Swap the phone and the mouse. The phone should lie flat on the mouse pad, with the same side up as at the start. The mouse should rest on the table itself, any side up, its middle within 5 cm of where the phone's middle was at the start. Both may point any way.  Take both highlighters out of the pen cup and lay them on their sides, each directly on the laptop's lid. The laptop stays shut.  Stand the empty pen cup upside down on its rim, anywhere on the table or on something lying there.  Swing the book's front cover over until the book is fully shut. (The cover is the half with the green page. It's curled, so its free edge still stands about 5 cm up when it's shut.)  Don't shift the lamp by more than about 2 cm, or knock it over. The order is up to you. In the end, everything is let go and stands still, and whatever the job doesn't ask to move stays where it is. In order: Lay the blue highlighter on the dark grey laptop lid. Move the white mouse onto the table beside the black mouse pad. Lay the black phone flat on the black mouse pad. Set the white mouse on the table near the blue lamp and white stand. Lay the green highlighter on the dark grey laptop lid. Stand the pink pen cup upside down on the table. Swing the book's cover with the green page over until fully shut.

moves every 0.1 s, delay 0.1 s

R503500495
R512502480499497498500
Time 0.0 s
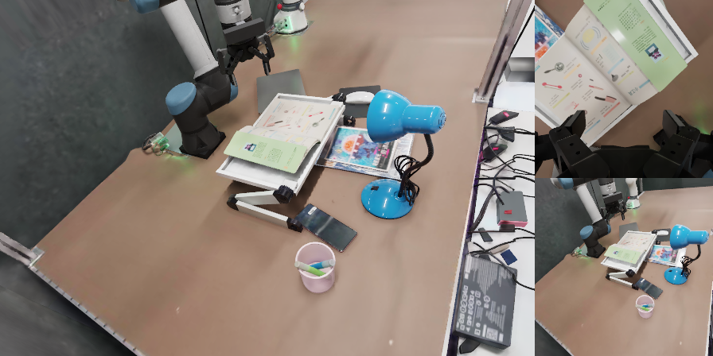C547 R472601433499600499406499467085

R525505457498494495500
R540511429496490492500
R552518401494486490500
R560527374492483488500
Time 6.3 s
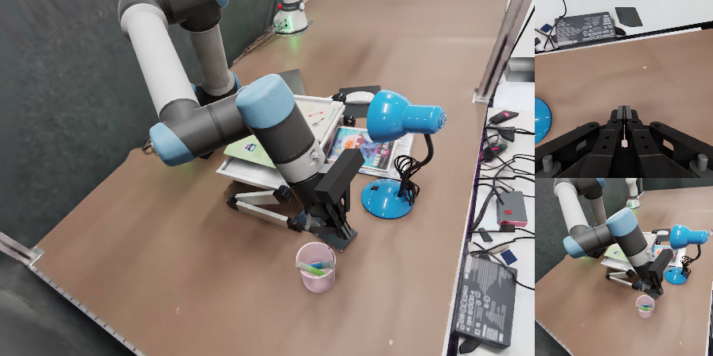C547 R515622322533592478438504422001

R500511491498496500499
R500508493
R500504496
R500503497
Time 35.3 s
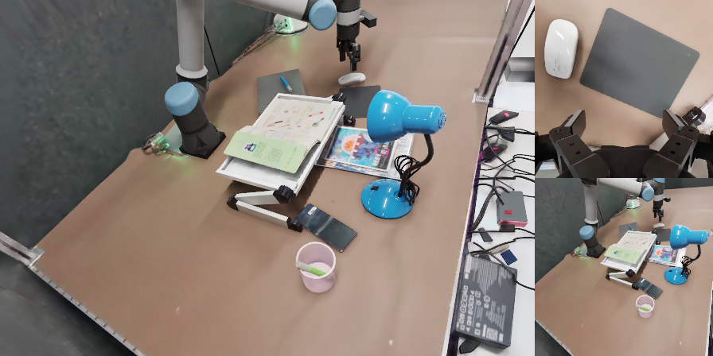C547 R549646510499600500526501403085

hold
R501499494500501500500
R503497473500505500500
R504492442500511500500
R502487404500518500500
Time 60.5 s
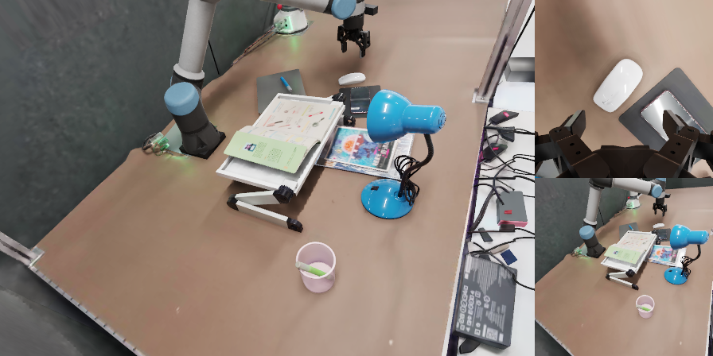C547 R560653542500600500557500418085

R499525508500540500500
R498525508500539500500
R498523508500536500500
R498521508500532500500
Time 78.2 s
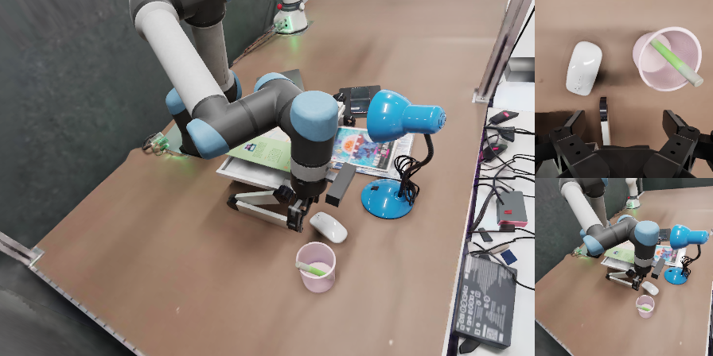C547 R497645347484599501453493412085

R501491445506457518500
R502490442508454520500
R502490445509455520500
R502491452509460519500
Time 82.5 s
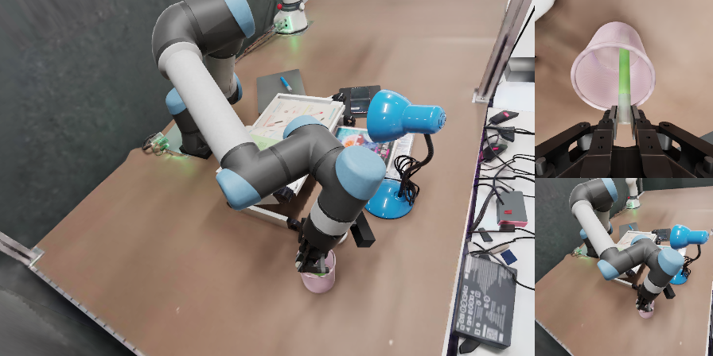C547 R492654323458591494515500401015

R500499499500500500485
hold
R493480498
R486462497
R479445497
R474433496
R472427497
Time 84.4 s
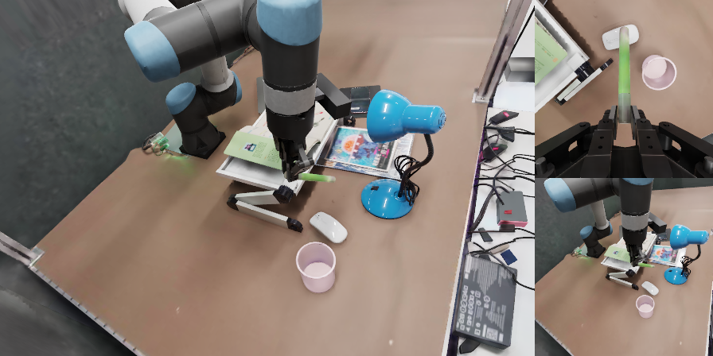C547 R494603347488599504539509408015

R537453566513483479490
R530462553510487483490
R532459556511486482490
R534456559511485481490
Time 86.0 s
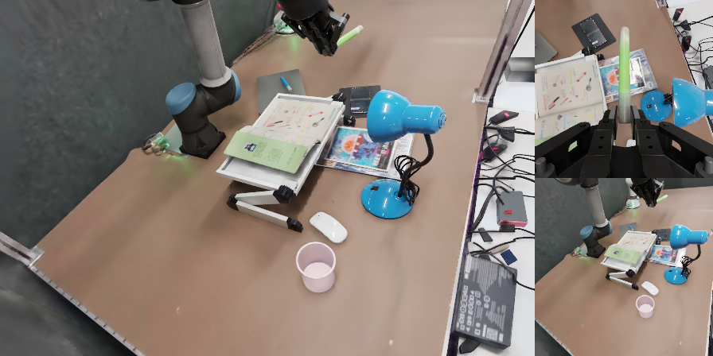C547 R519568392529588537575503434015

hold
hold
hold
R500502499
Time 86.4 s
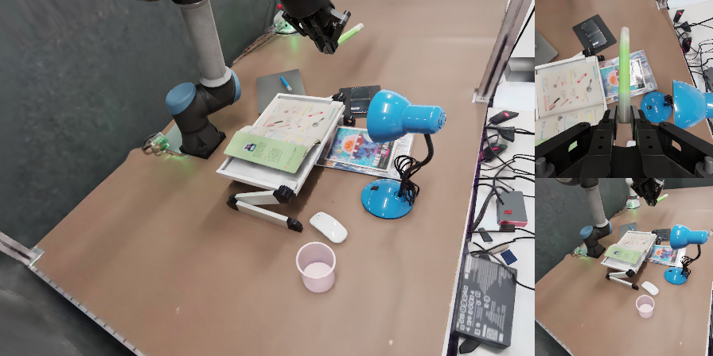C547 R520568392529588537575503434015

R500502499
R500502499
R500502499
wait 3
R502504503500499500490
R509513514500496500490
R520528531500490499490
R531547553501484499490
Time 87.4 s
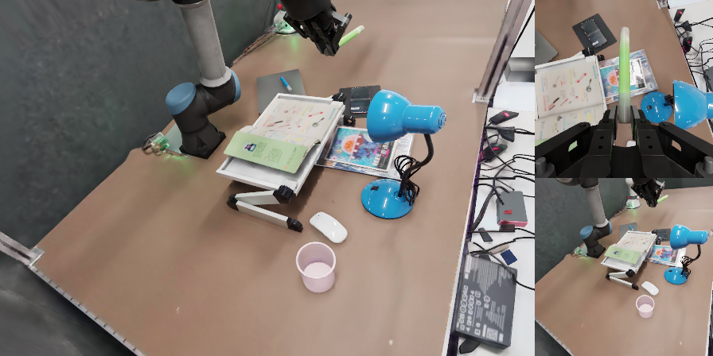C547 R520570393528588538576504435015

R540566579501477499490
R543584606501471498490
R533569590501476498490
R529580610501472498490
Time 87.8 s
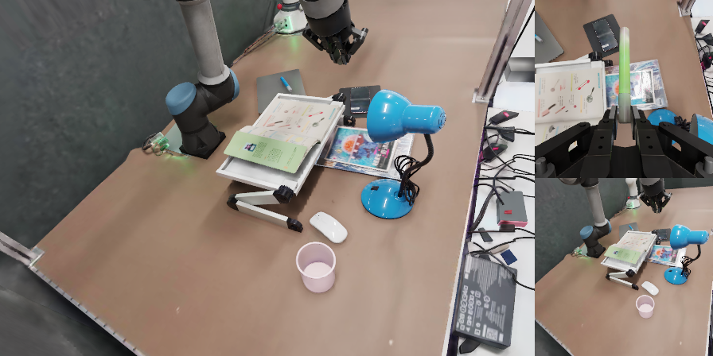C547 R529585409522588543586504449015

R518558583500479498490
R512574608501474498490
R507556584500480498490
R498575613501474498490
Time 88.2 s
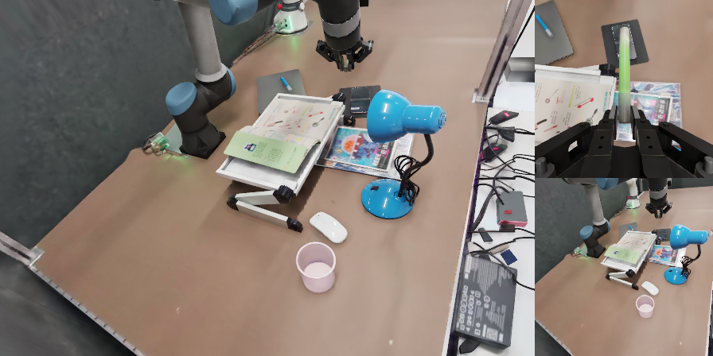C547 R535602432513587548594504467015

R495557588501480499490
R482575616501473499490
R483557591501479499490
R466573616501473498490
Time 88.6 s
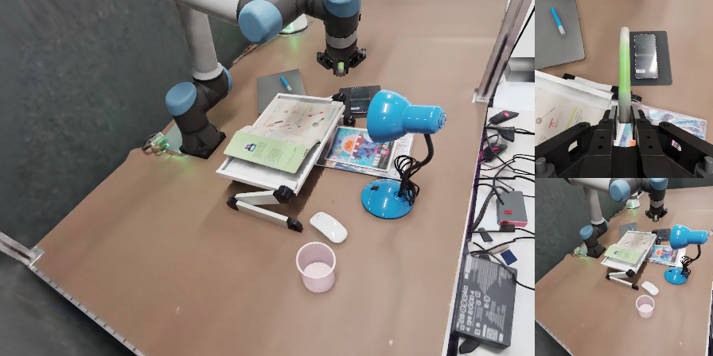C547 R534619456504586550599503486015

R470555589501479498490
R451570611502474498490
R459552585501480499490
R439564602502475499490
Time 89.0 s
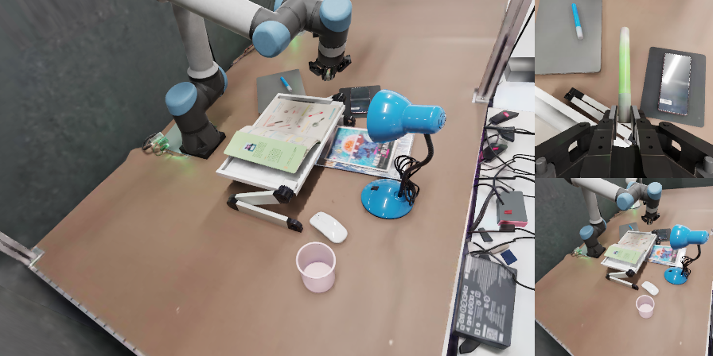C547 R526635481495586551600503506015

R450548577501481499490
R430557590502476499490
R414562594502473499490
R427549575502478499490
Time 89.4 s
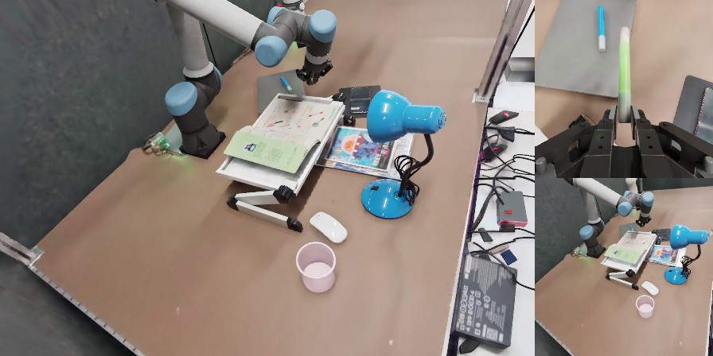C547 R512650502485585551597502524015

R418550574502477499490
R417545564502479499490
R420540556502480499490
R434531543502484499490
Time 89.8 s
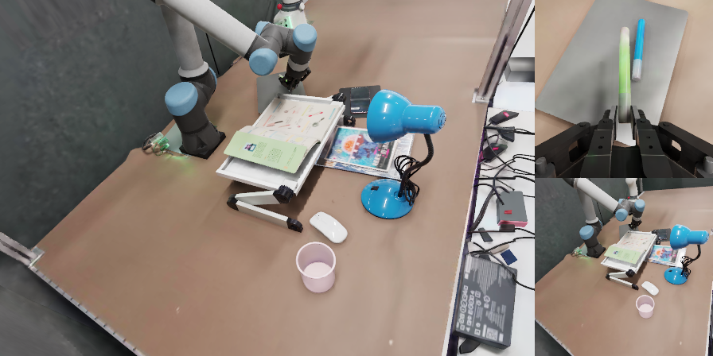C547 R493663521476584548591502542015

R455520528501489499490
R473510516501494499490
R487504509500497499490
R494500504
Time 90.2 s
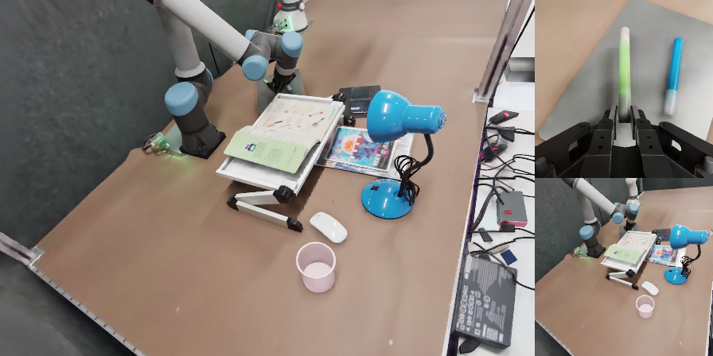C547 R480669529471584546586501552015

R498499502
R500498501
hold
hold
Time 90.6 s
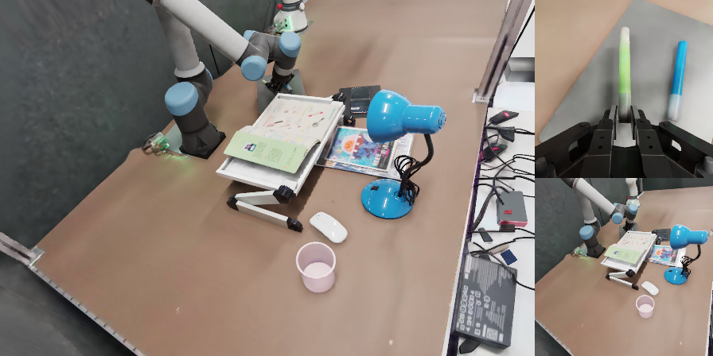C547 R478669529471584546585501552015

hold
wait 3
R501506500
R501512500
R500517500
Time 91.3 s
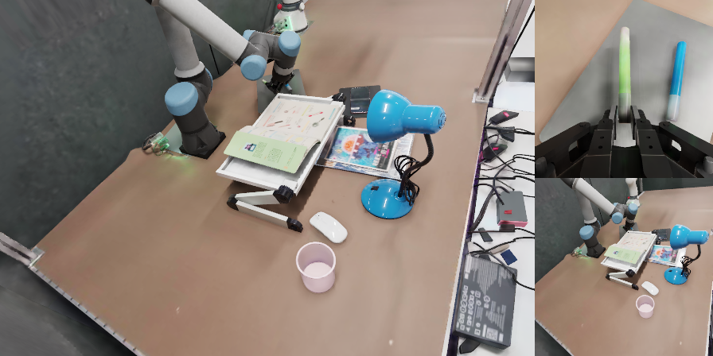C547 R479669530472584546585500552015

R499517500
R499515500
R499511500500500500525
R499508500501500500525
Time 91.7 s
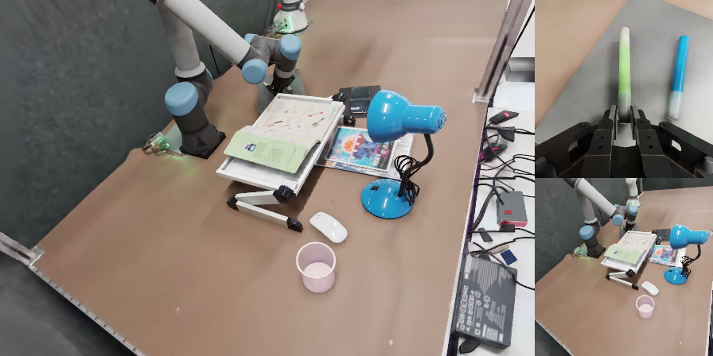C547 R479672530472584546585500552015

R498505500501500500525
R498504500501500501525
R500481497502501502540
R502459493504501503540
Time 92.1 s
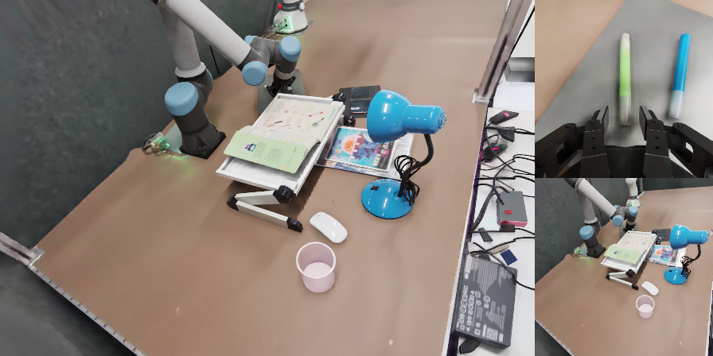C547 R479673530472584546585500552038

R509440482511504505540
R516428472517506507540
R521422464522508509535
R524420459525510510520
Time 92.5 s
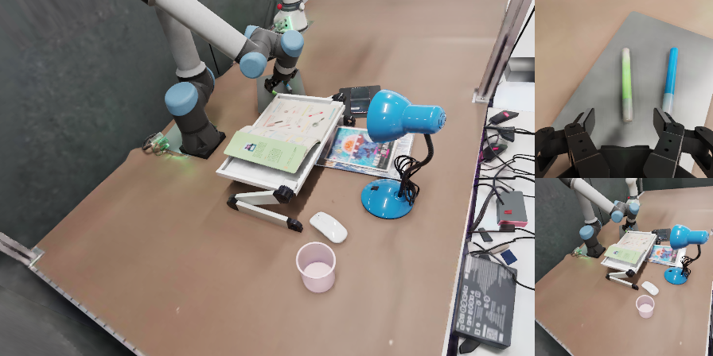C547 R480662526469579553586500550072

R519438467520508507507
R520437466521508507505
R521436464521508508500
R523430460523509509500
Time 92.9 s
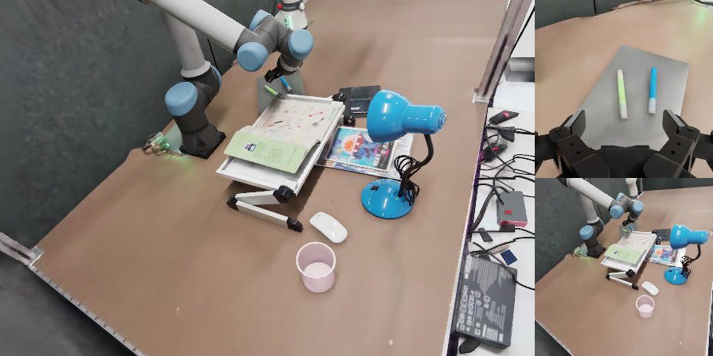C547 R485645518468565569590498544085

R526425457525510510500
R520441466520508508500
R515459476514506505500
R509476485508504503500
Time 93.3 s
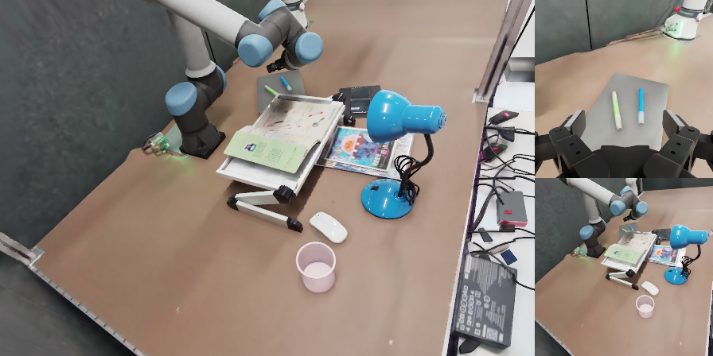C547 R490629509469549581593497537085

R505488492504502501500
R503494496
R502497497
R502499498
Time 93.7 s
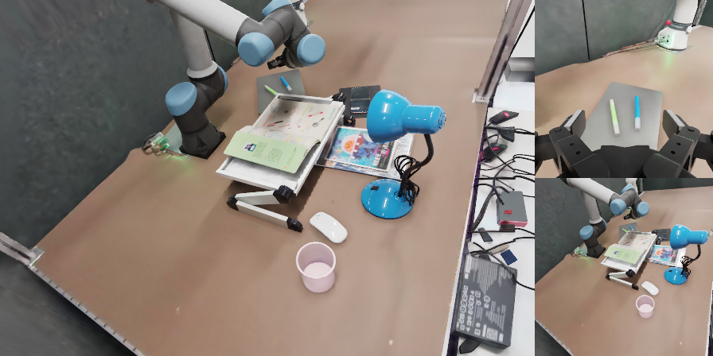C547 R492625506470544584594497535085

hold
hold
hold
R503500497500501500500
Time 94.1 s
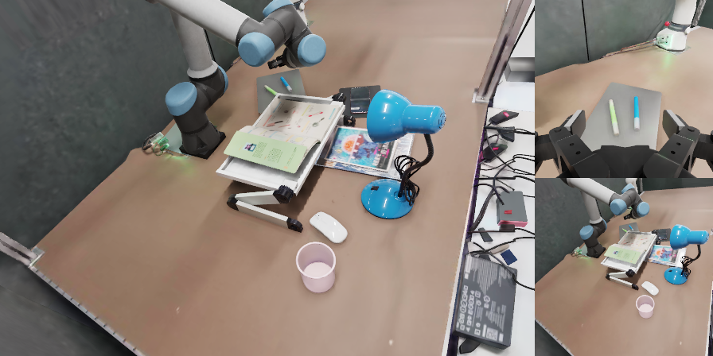C547 R492625506470544585594497535085

R513499485501506501500
R527497466503512501500
R543494441505520501500
R556492412507529501500
R564491381508537500500
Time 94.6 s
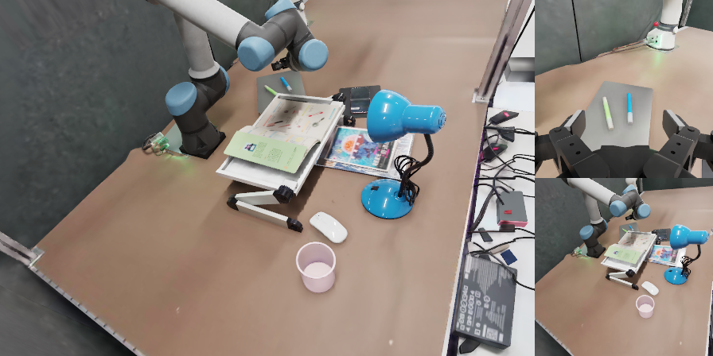C547 R498624499478542588596497526085

R551493399507531500500
R549493375508535500500
R543494351509540499500
R531496376507532499500
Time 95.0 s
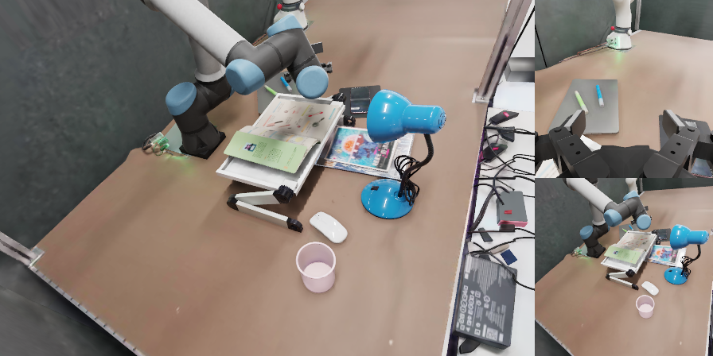C547 R512622472503536593600496498085

R523497349508538498500
R513499386506528499500
R502500357507535498500
R498500391505526499500
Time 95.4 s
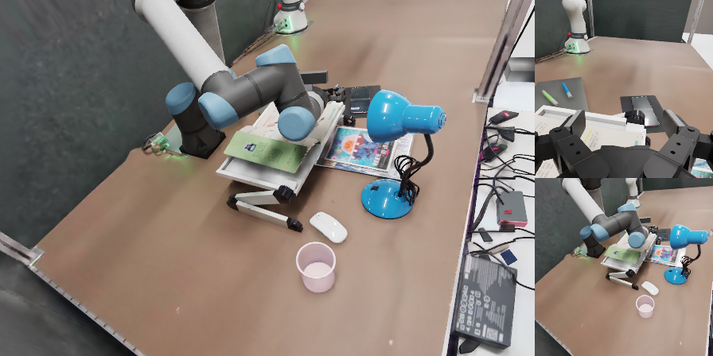C547 R520621440531530590595496469085

R485502360506533498500
R485502392505525498500
R470504364506532497500
R474503396504525498500
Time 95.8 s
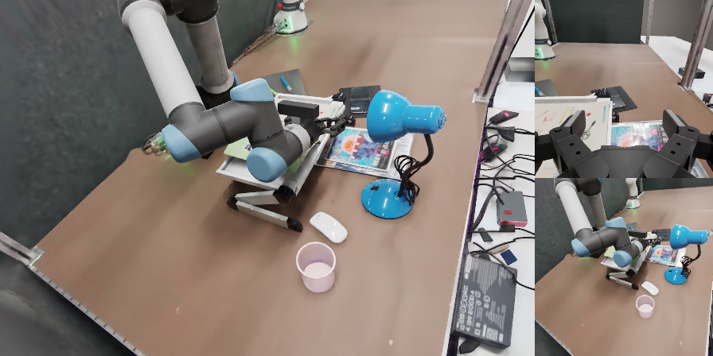C547 R518622410553526581584497446085

R457505372505531497500
R464504403504523498500
R448506385505528498500
R435508379505530497500
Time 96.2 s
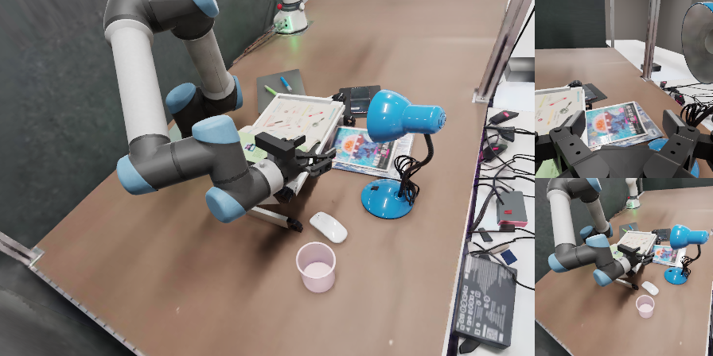C547 R510623382570521568570498428085

R445507403504524498500
R439507404504524497500
R442507418503521498500
R451506434502518498500
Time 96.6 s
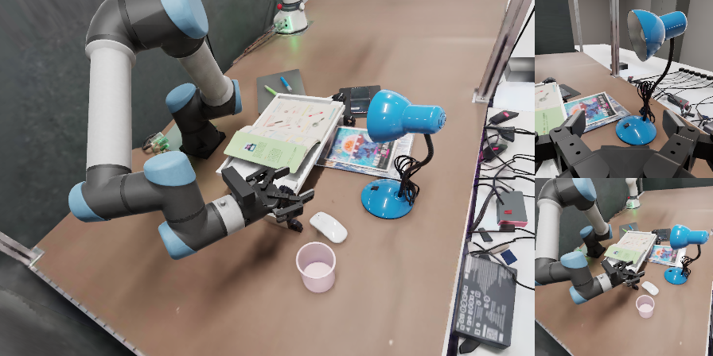C547 R497624356584518552552499415085

R464504454502512499500
R478503473501508499500
R488502486501504500500
R495501494
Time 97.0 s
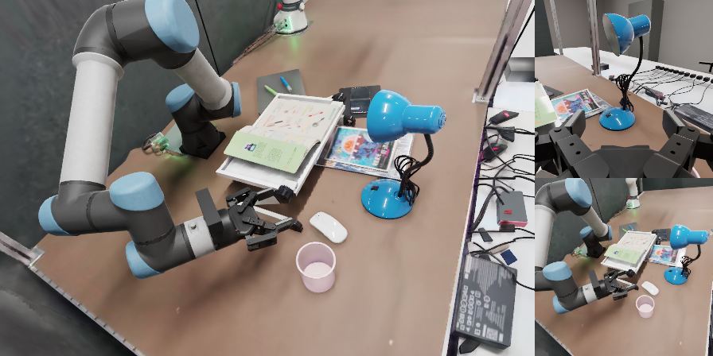C547 R487625343590516541542500409085

R498500497
hold
hold
hold
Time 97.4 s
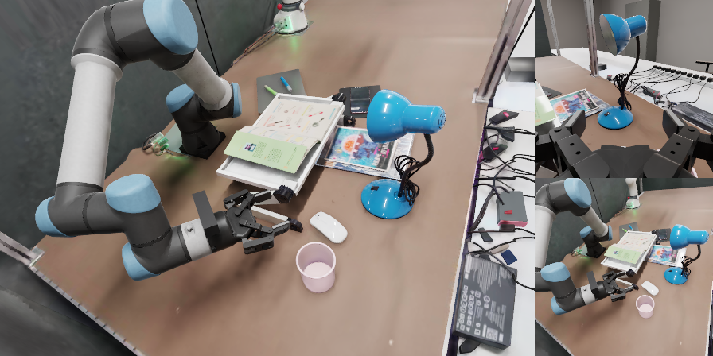C547 R486625342590516540541500409085

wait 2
R500509494
R498532478
R496565459
R494600443
R494588451
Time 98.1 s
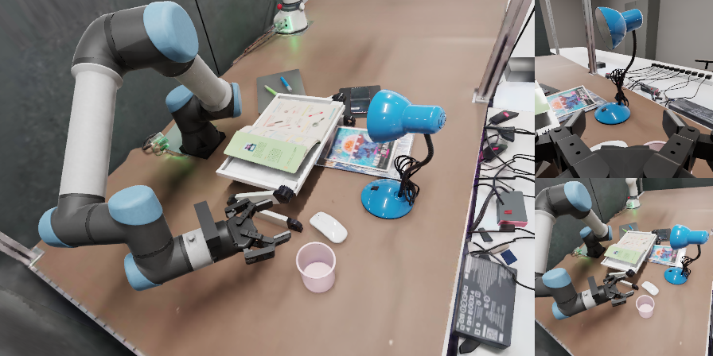C547 R486632337590516540541501409085

R493604450
R493605456
R494594464
R496570475
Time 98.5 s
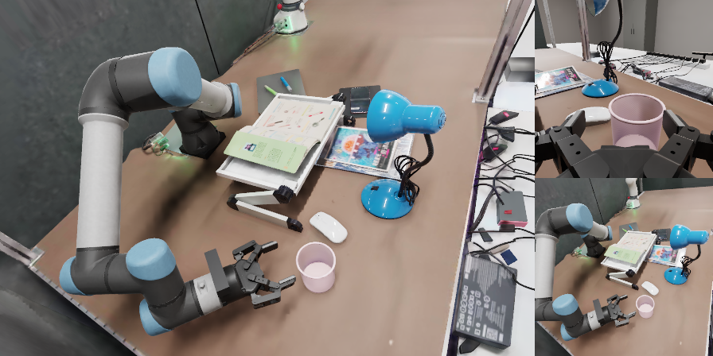C547 R484656325590516540541501409085

R497545486
R498525493
R499512497
R499506499
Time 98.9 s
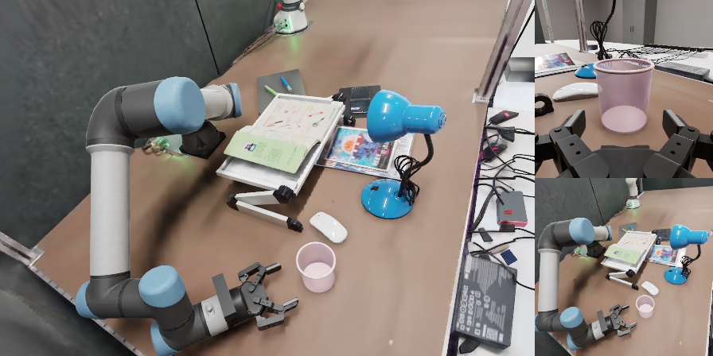C547 R484669320590516540541501409085

R499503500
hold
hold
hold
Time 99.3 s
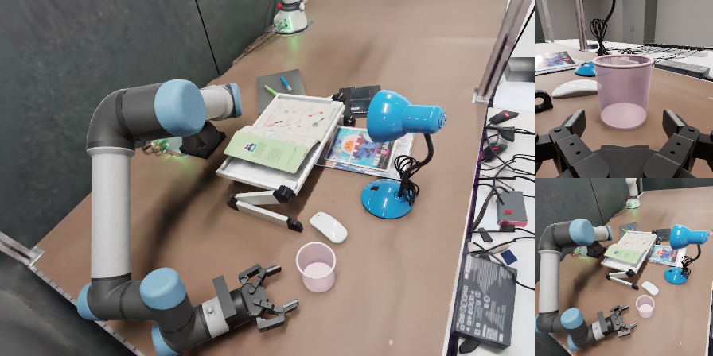C547 R484671320590516540541501409085

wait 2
R521503508
R557511523
R575514533
R567511530
R549506523
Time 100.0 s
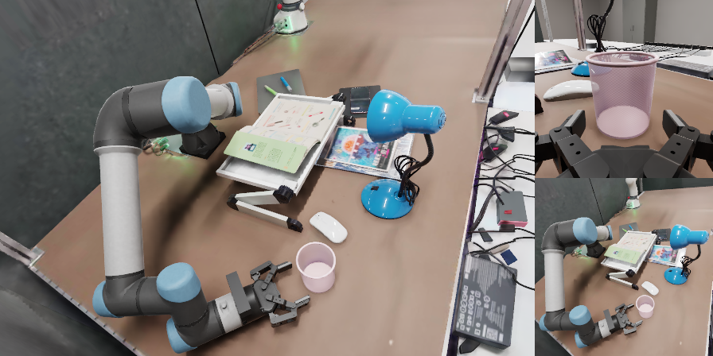C547 R493673323590516540541501409085

R529501514
R515498508
R507497504
R501496501
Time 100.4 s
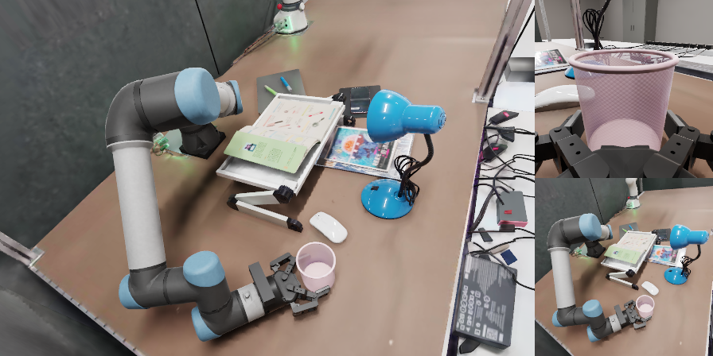C547 R502675328590516540541501409085

R497497498
R495498497
R495499497
R495500497
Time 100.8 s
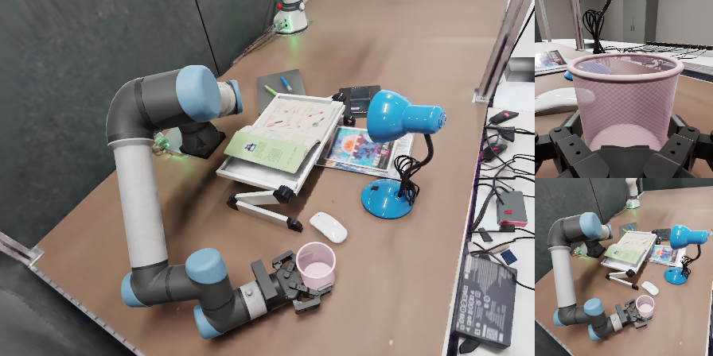C547 R503674329590516540541501409085

R496500497
R497501498
R498501499
hold
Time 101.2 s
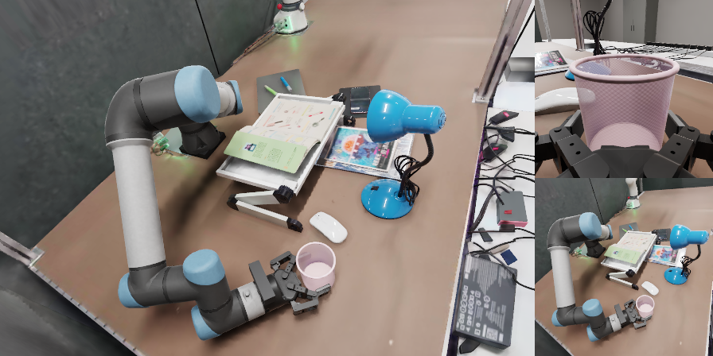C547 R502674328590516540541500409085

hold
R501502501
R501502501
R501502501
R501502501
R501502501
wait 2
R501500501500500500460
R501500501500500500460
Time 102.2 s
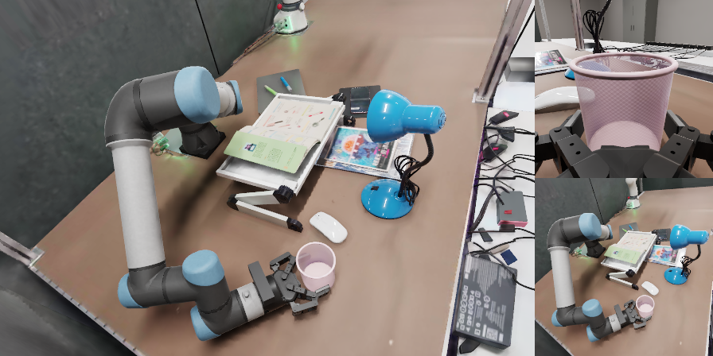C547 R502674328590516540541500409085

R501499501500500500460
hold
R500496500500500500460
R500496500500500500460
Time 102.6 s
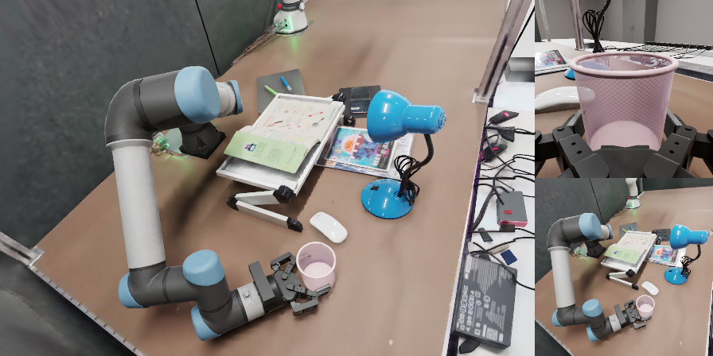C547 R502674328590516540541500409081

R500496500500500500460
R500496500
R500496500
R500496500
R500497500
R500497500
R500499500
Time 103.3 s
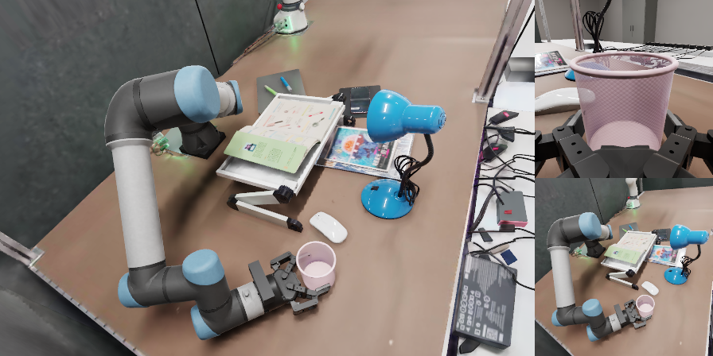C547 R502674328590516540541501409081

R500499500
hold
R499483500
R499466500
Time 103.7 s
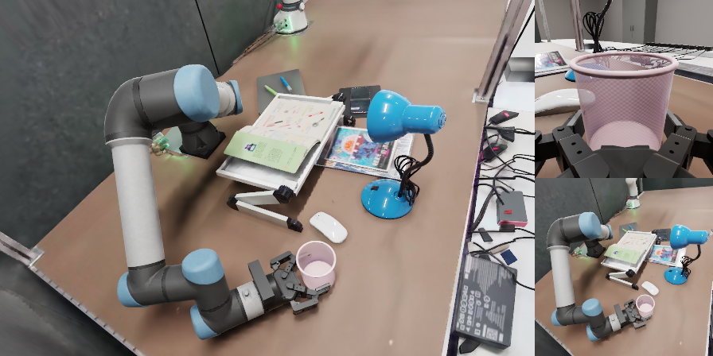C547 R502673328590516540541500409081

R499450500
R500439500
R500450499520503509490
R500464499540507517490
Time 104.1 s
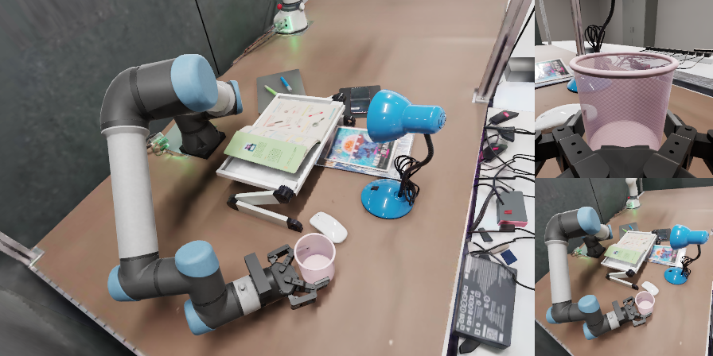C547 R502663328590516540541501409081

R500479499559510526490
R500489499572512531490
R500495499579514535490
R500497498582514536490
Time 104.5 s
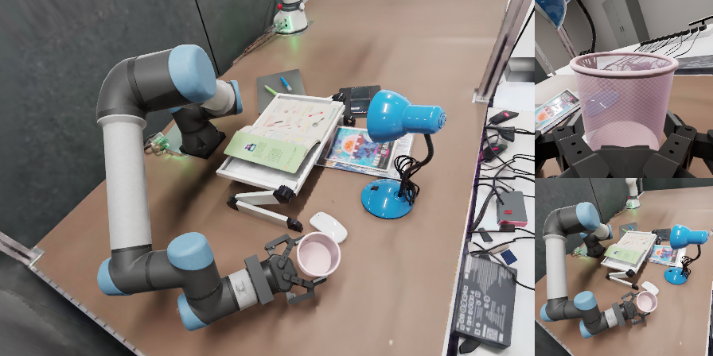C547 R502657328590515540530545416081

R500499498584515537490
R500499498586515538490
R500499498587515539490
R500499498590516540490
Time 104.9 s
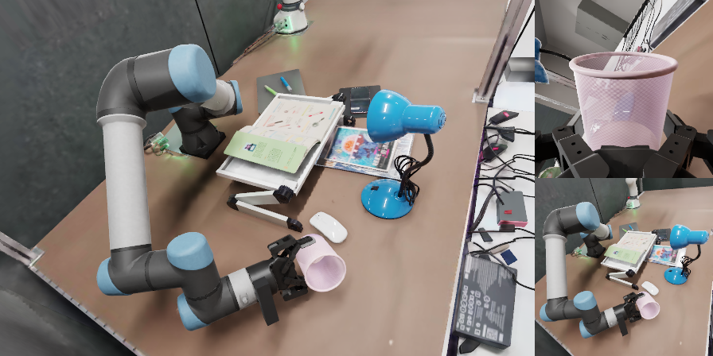C547 R502656328590515541502592460081

R500499498592516541490
R500499498594516541490
R500500499596517542490
R500500499598517543490
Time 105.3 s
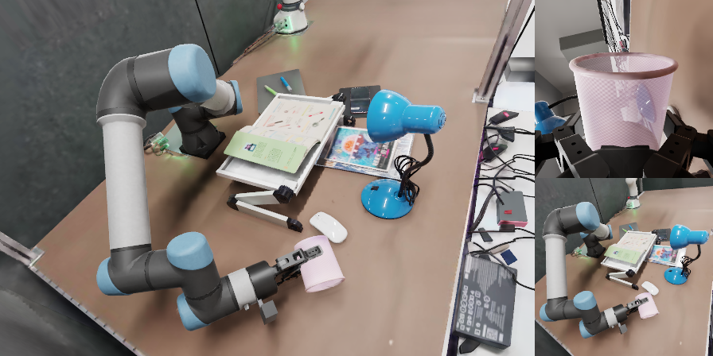C547 R502656328590515540474594523081

R500500499600517544490
R500500499601518545490
R500503499583514537490
R500505499565511528490
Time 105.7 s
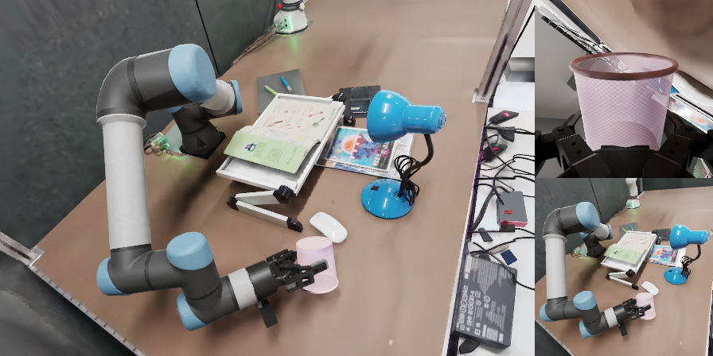C547 R502656328590515540458550575081

R500507499546508520490
R500509499529505512490
R500511498516503506490
R500511498508501503490
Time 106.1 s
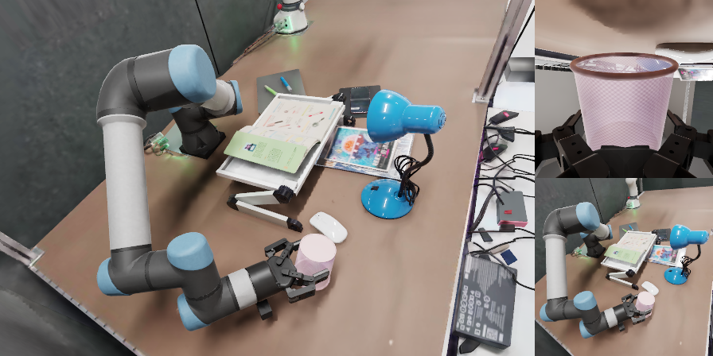C547 R502656328590515541458505591081

R500511498504501501490
R500511498
R499510499
R499510499
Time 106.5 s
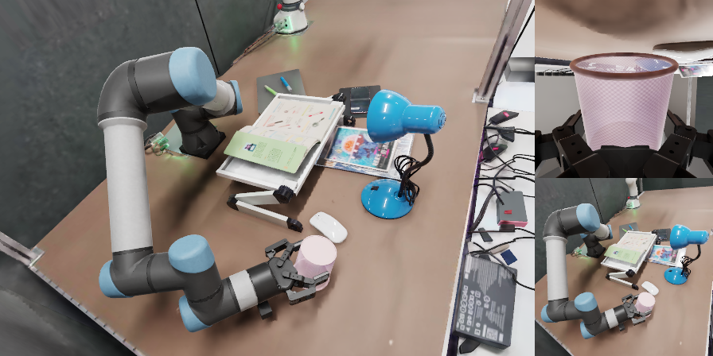C547 R502658328590515541459500591081

R499510499
R499509499
R500509499
R500509499
